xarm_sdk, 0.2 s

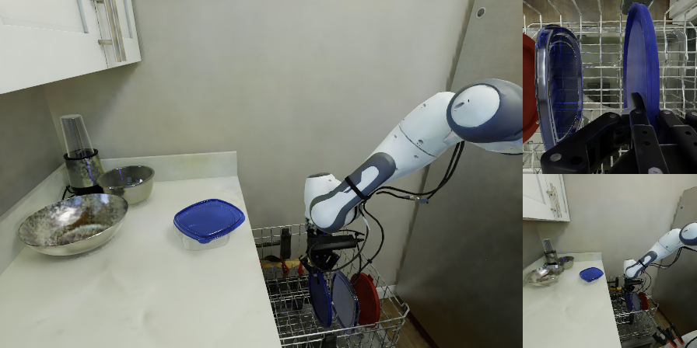R 517 156 -171, -23 2 -97, 11 99 -1, 8. Camera -89 530 517, 87 -26 -42, -28 -96 0
arm.set_servo_cartesian([516.6, 155.6, -171.1, -179.7, -13.1, 173.8])
arm.set_gripper_position(73)

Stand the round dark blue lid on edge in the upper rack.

arm.set_servo_cartesian([528.5, 161.7, -201.1, -179.7, -12.1, 173.7])
arm.set_gripper_position(0)
